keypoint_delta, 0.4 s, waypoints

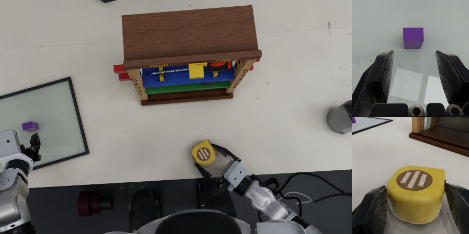R 80 804 36, -75 20 63, 64 0 77, 61. L -377 773 79, -21 68 70, 96 1 28, 45. Camera 831, 0 99 17, 100 0 0

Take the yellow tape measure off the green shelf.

R500502496525497531473498468 L500500499504500503495501500
